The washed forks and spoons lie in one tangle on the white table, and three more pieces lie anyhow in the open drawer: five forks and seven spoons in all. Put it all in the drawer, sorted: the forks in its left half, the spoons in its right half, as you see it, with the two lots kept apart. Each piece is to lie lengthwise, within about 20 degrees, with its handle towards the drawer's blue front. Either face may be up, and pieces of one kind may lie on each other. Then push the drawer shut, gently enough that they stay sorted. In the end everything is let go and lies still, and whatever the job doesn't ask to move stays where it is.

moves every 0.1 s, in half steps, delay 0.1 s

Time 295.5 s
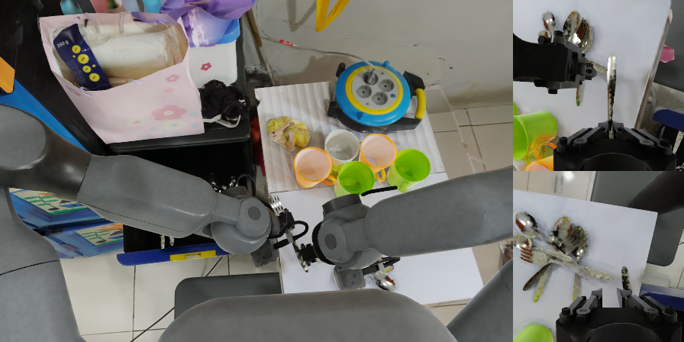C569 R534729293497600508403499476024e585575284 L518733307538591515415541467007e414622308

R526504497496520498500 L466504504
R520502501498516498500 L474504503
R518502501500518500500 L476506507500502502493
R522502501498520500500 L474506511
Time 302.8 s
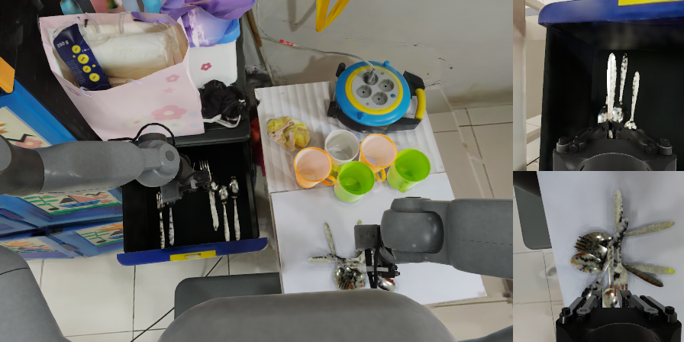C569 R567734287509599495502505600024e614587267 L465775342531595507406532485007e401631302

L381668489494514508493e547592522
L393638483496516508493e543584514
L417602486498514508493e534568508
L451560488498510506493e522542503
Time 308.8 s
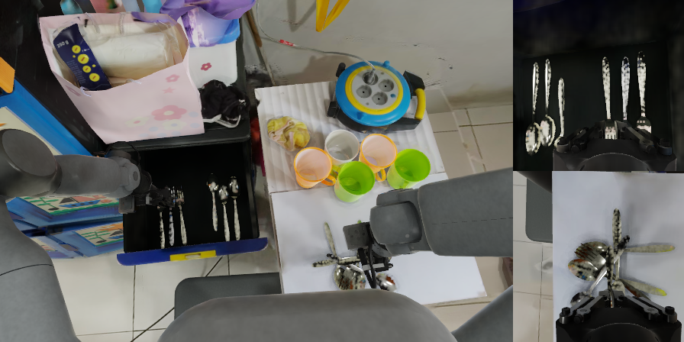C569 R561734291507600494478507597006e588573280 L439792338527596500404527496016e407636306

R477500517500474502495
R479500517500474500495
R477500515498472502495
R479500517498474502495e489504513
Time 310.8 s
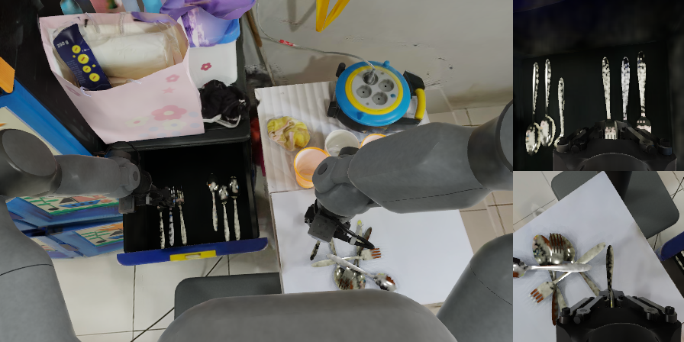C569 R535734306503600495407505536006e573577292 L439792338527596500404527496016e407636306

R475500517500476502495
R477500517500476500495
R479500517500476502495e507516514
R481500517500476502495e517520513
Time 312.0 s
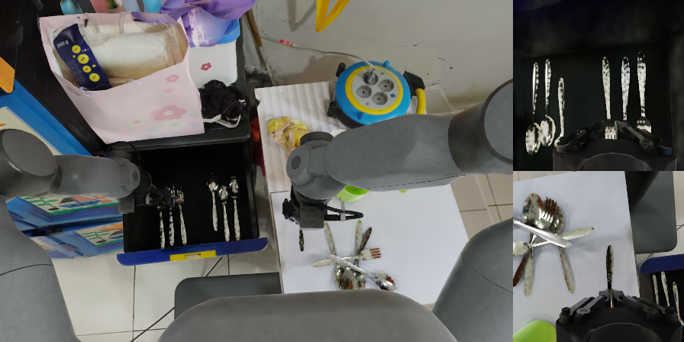C569 R525735311501600495400501498006e574583298 L439792338527596500404527496016e407636306

R492500508502492500495
R492498506500492500495
R492498508500492500495e512512505
R490500510502492500495e514516507
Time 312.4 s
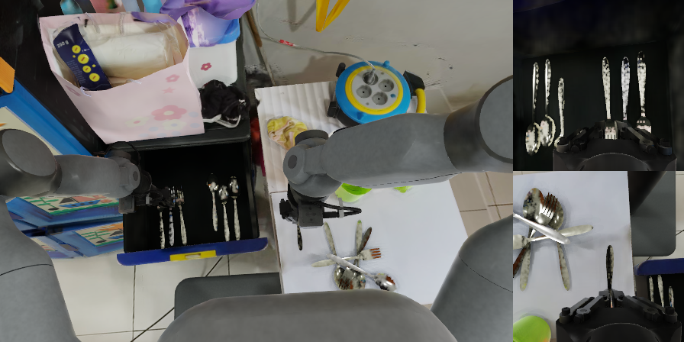C569 R523735312502600495400502492006e574584299 L439792338527596500404527496016e407636306

R488500507500492502495
R490500506500490502495
R492500510500490502495
R492500508500492502495
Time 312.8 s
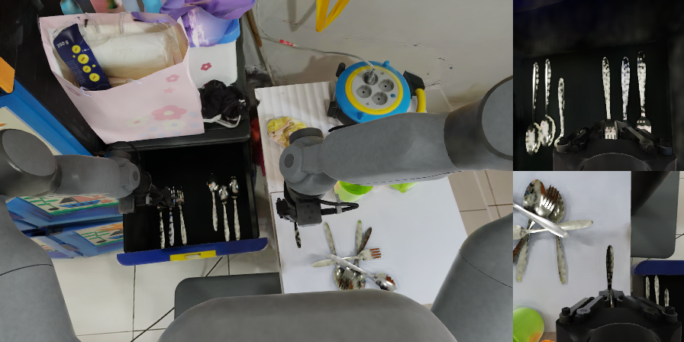C569 R522735313501600494401500486006e575585300 L439792338527596500404527496016e407636306

R490498510502492500495
R492498508500492500495
R494500506e506508504
R498500504e510508504
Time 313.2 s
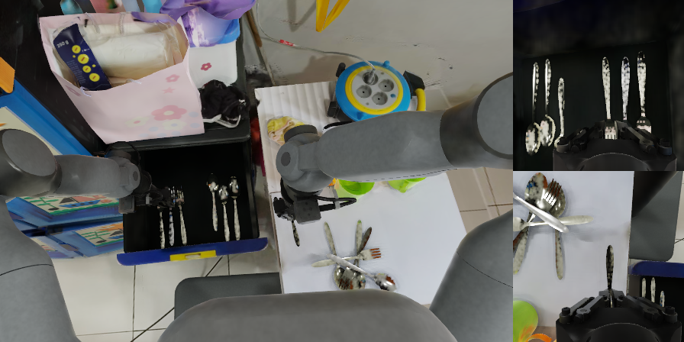C569 R520735314501600494402500482006e574586300 L439792338527596500404527496016e407636306

hold
R500498504
R502500504
R502500504
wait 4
L534468492502496500515
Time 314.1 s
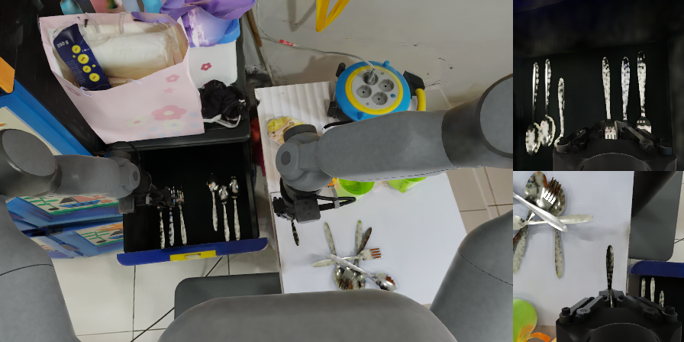C569 R520735314501600494402500482006e575587300 L439791338526597501404526495018e407633306

L567436485504494500515
L595418480506494496510
L593418476504494498500
L591420470504494498500
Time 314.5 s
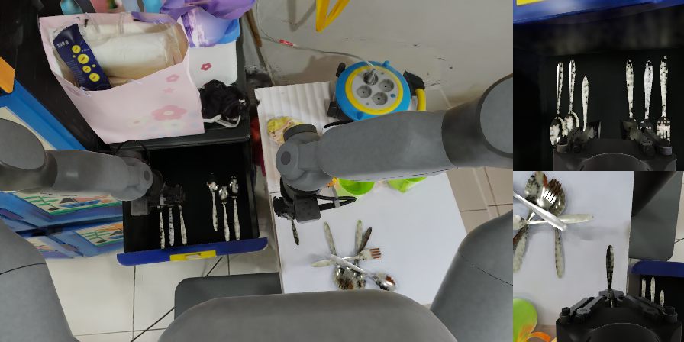C569 R520735314501600495402500482006e575587300 L452778335526597506404526490030e408624305

L593420474504494496500
L589422466502496494500
L589422466504496494500
L586424460504496494500
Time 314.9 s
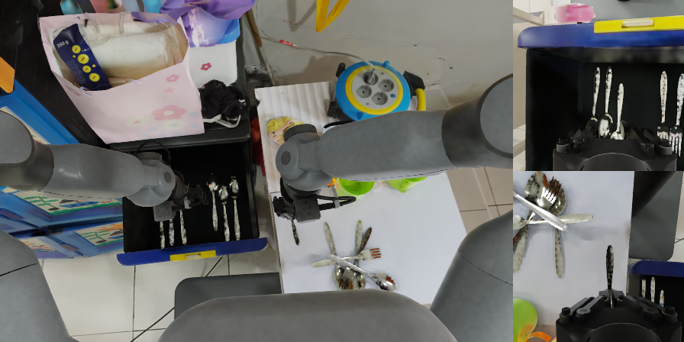C569 R520735314501600495402500482006e575587300 L471761330528595511406529486030e409612303

L586424454502498492500
L582426450500498490500
L582428448501500488500e491474486
L582428446501500488500e491478486
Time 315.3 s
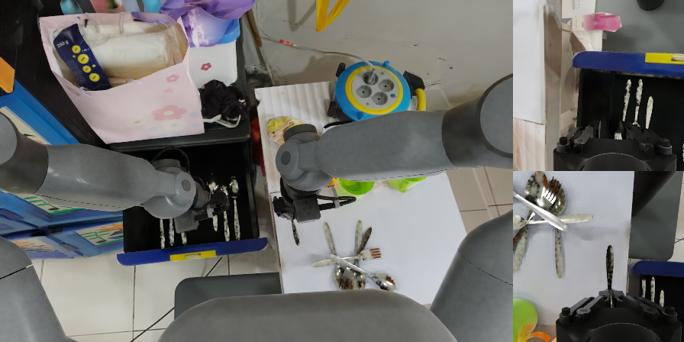C569 R520735314501600495402500482006e575587300 L487746321534593513408536484030e410605301

L582428444499498488500
L582426446499500488500
L580428446499500488500
L580428448501500488500
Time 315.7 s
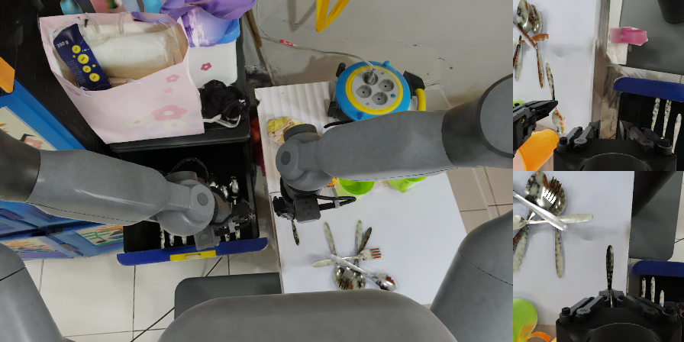C569 R520735314501600495402500482006e575587300 L503731311541590514412543481030e410601299

L580428446501500488500
L548456464500500492500
L517486485e498504500
hold
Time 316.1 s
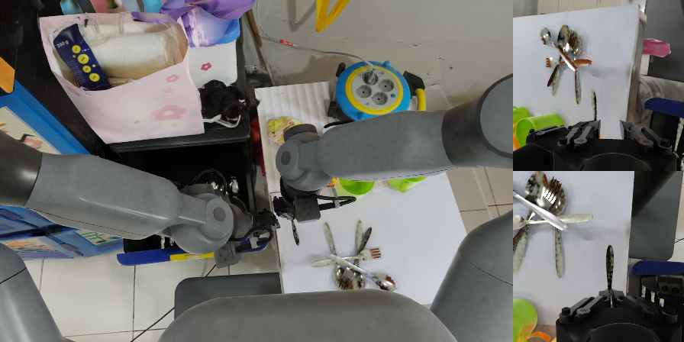C569 R520735314501600495402500482006e575587300 L511724306545588514414547481030e412599299

hold
hold
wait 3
L525510487
L545518476
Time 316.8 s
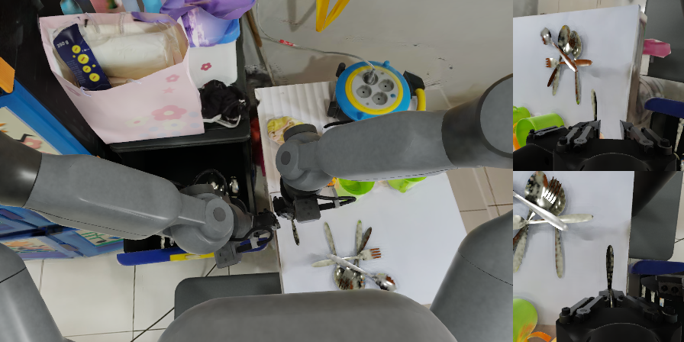C569 R520735314501600495402500482006e575587300 L512725305545588514414547480030e414601301

L551520472
L541516482
L524508491e509536516
L518512499e499540514
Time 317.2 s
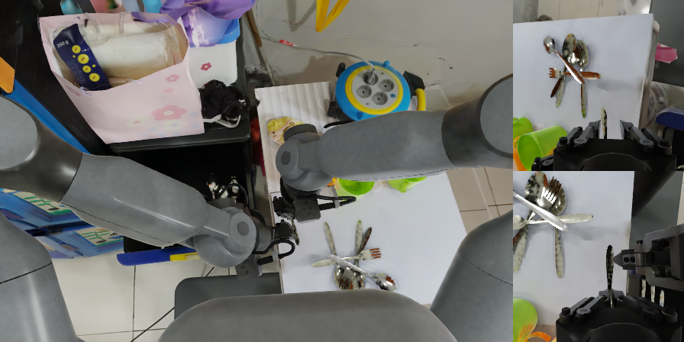C569 R520735314501600495402500482006e575587300 L521729301545588514414547481030e421607306

L516518503
L516518503
L512514503
L510512504e498532508
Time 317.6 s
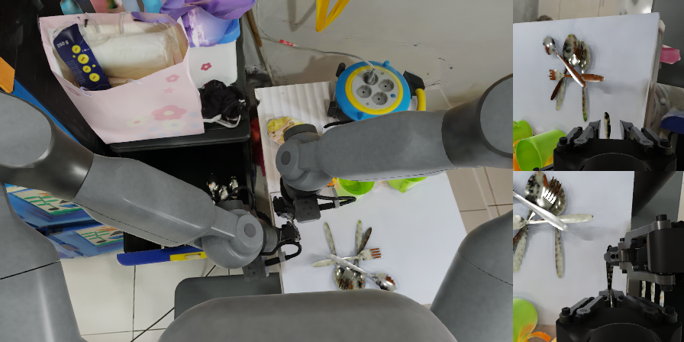C569 R520735314501600495402500482006e575587300 L523731301545588514414547481030e421612308

L508510504e492536508
L510508502
L510508504
L508510502
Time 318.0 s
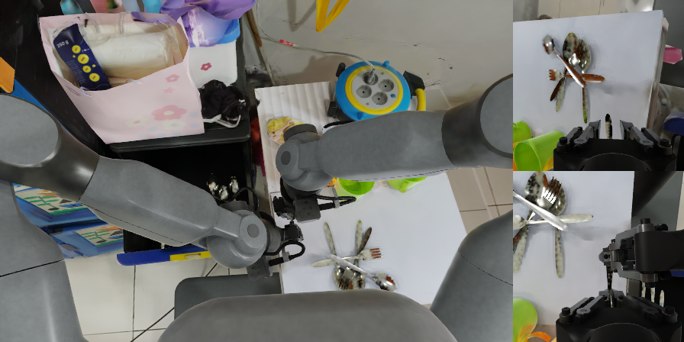C569 R520735314501600495402500482006e575587300 L525734301545588514414547481030e421617309

L506506502e494528504
L504504502e490524502
hold
hold
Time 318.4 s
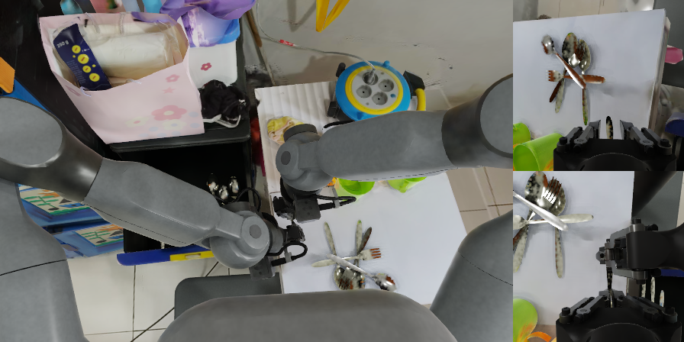C569 R520735314501600495402500482006e575587300 L525734301545588514414547481030e421620310

hold
hold
L500500500500500500469
L500500500500500500469
L500500500500500500481
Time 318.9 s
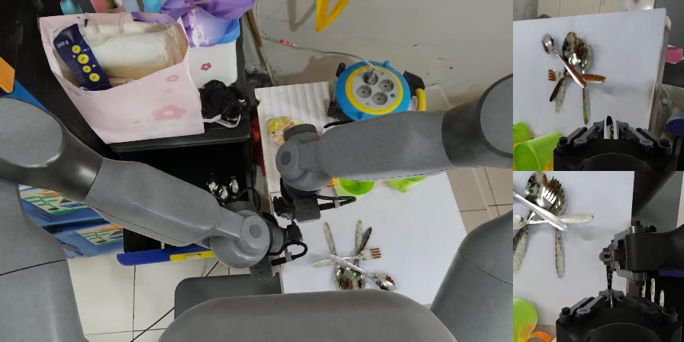C569 R520735314501600495402500482006e575587300 L525734301545588514414547481009e421620310

L500500500500500500491
L500500500500500500491
L500500500500500500491
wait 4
R500500500500500500519
R500500500500500500519
R500500500500500500515
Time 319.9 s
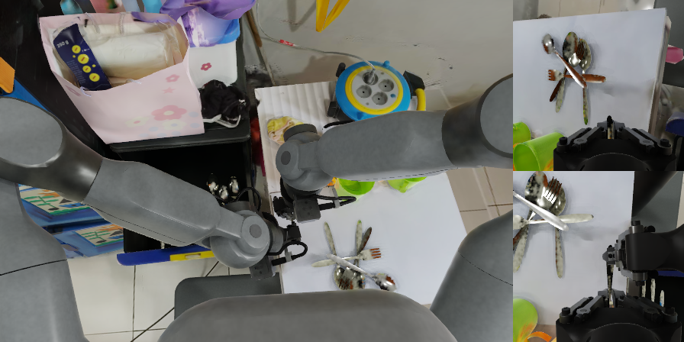C569 R520735314501600495402500482019e575587300 L525734301545588514414547481009e421620310

R498500500500500500505
hold
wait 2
R498488498
R498476500
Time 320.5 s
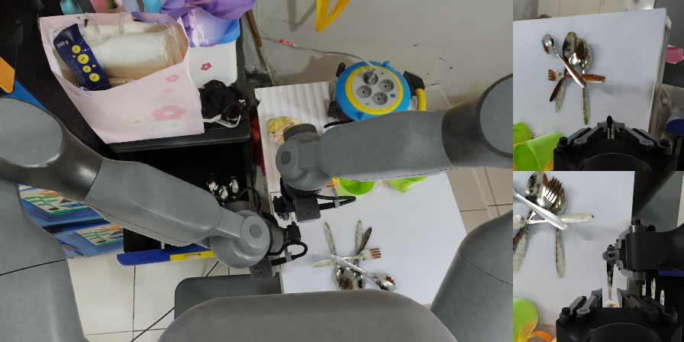C569 R521734314501600495402500482024e575586300 L525734301545588514414547481009e421620310

R498468502
R498468500
R498476500 Le486522501
R508490492500508500500 L492500498e476524497
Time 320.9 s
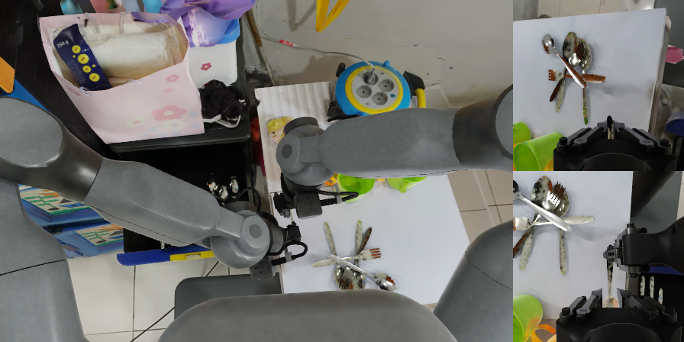C569 R520729315501600495402500482024e577583297 L525734302545588514414547482009e420620309

R517500483500518500500 L486500497
R525504479500522498500 L482498495
R519502481500516498500 L484500495
R519502481500516500500 L484500497
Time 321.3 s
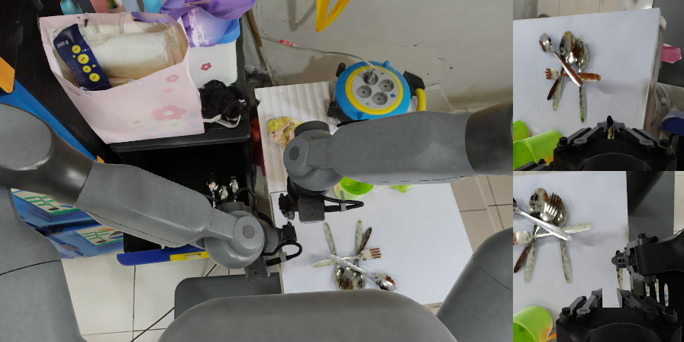C569 R524729312501600496400501496024e580582295 L522734301545588514414547481009e415623308

R521502481498520500500 L482500497e474512493
R525504479498522498500 L480500497e472512491
R519502485500516498500 L488500493
R519502481498516500500 L486502495
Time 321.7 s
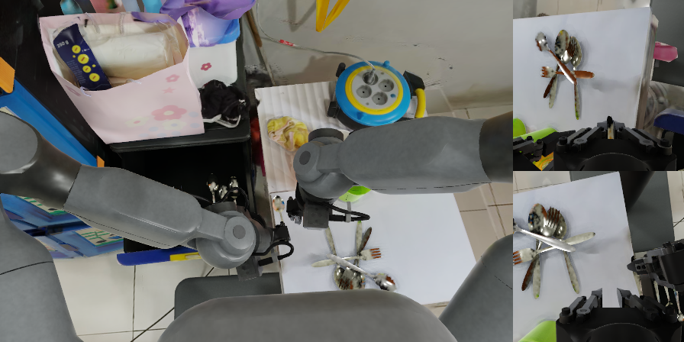C569 R528729309501600495400502508024e582582293 L519734301545588514414547481009e412623307

R521504481500520500500 L480504499500502502491
R525504479500522498500 L478502501
R517502481498516498500 L486500499
R517502483498516500500 L486504499
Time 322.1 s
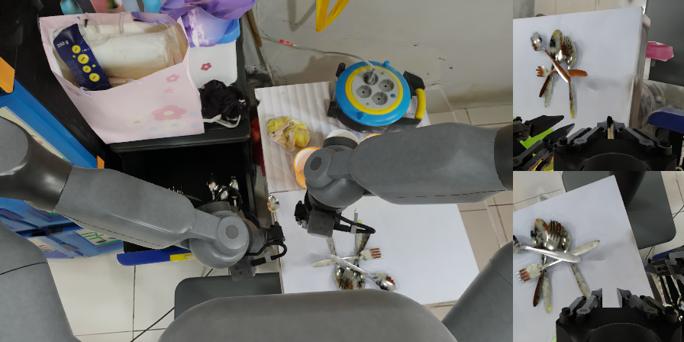C569 R533730306502600495403503523024e586581291 L516735302545588514414547481009e409622306

R521502481500520500500e527506487 L482504501500502502490
R525504477500522498500 L478504505
R517502481498516500500 L486504503
R517502481498516500500 L486506503498500502491
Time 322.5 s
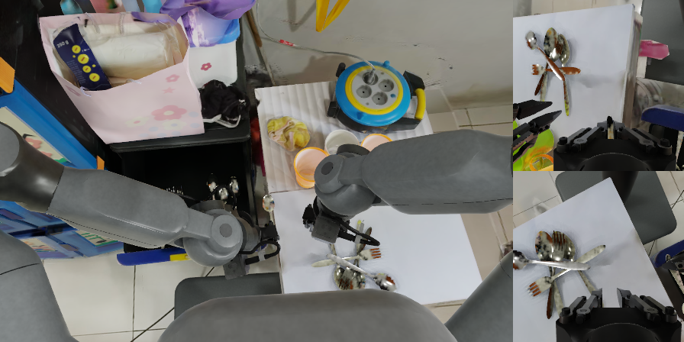C569 R537731303502600495407504536024e590582289 L513735302544589514413546482009e407621304

R521502481500520498500 L484504505
R523504477500522498500 L480506511500500504491
R515502483500516500500 L484506509
R515502481498516500500 L486506507e490504494
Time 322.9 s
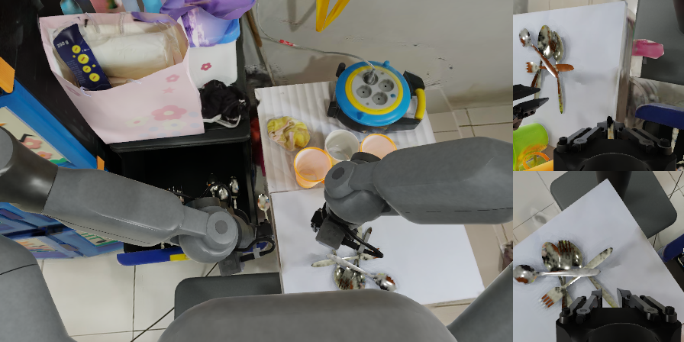C569 R541731300502600495413505549024e594582286 L510736304543590513412544482009e405621304

R519504481498520500500 L484506509498500502491e486504495
R521504479500522500500 L482508509498500504491
R515502483500516500500 L486506509
R515502481500516500500 L484506509
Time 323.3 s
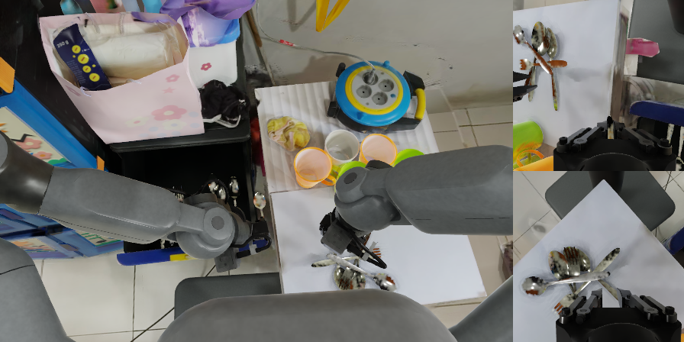C569 R545732297502600494419505559024e597583284 L507737305541590513411543482009e404621303

R519502481500520500500 L482506511500500504491
R521504477498522500500 L483508513
R515502483500518500500 L488506509500502502491
R515502483500516500500 L484506511498502504491
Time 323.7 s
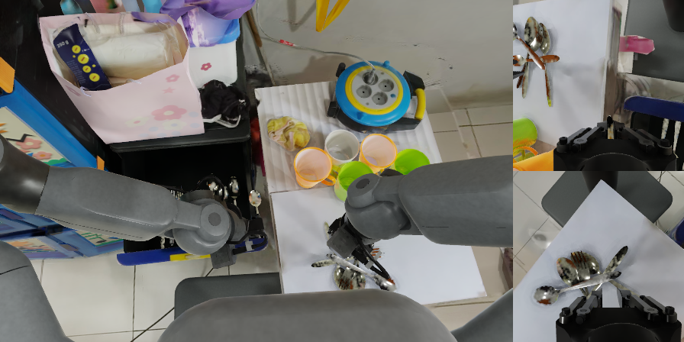C569 R549732294502600494428506570024e601583280 L505739306540591512410541483009e403620302

R519502481500520500500 L481508515
R521504479500522498500 L477510517500500504491
R515502483498516500500 L482508511
R511502485498512500500 L483506513500500504491
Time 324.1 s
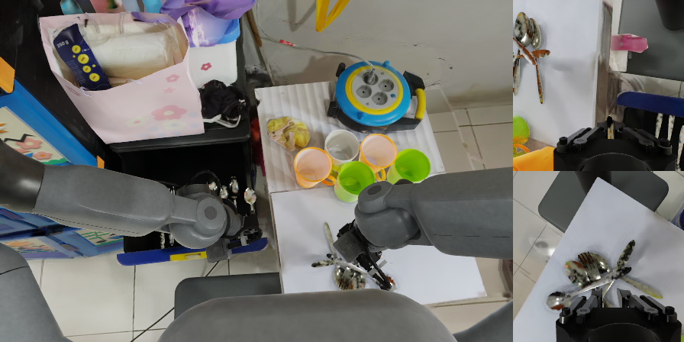C569 R553733291503600494439507579024e605584277 L501740309537592511409539484009e402620301

R511502487500514500500 L481508513
R511502485500514500500 L479508515498500504491
R509502486500512500500 L481508513
R507502488500510500500 L483506513500500504491
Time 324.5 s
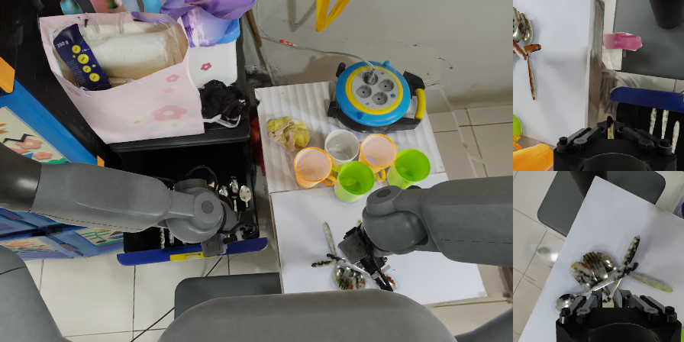C569 R556733289503600494446507584024e608585275 L498742311535593510408537484009e401619301

R508502490500510500500 L484508509
R506500492500508500500 L488506509
R506500492500508500500e498492494 L488504509500500502491
R506502492500508500500e496490494 L488504509
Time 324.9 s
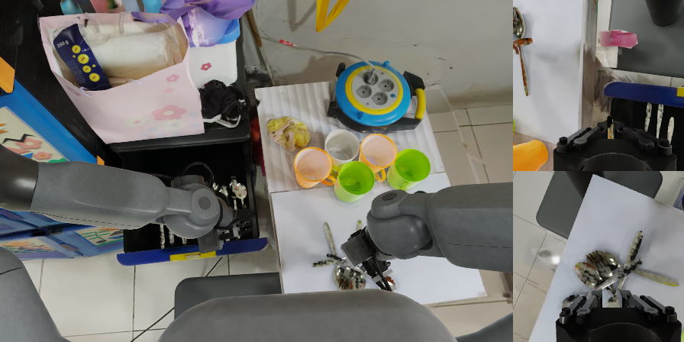C569 R557733288503600494452507587024e609585273 L495743313534594510408535484009e400619300

R508502492 L488504507500502502491
R506500492500504500500 L488504507
R506500494500506500500 L490504506500500502491
R504500494500508500500 L490504506
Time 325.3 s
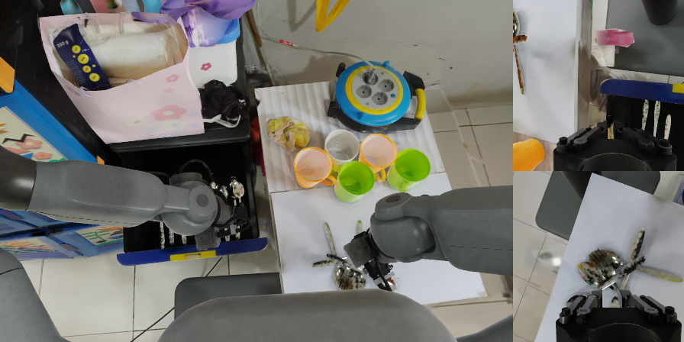C569 R559734287503600494455507589024e609584272 L494743314533594510407534485009e400618300

R504502492500506500500 L490504506498500502491
R504502492500506502500e494490496 L490504506
R504500492500506500500e492488496 L488504509500500504491
R510500494500504498500 L488504507
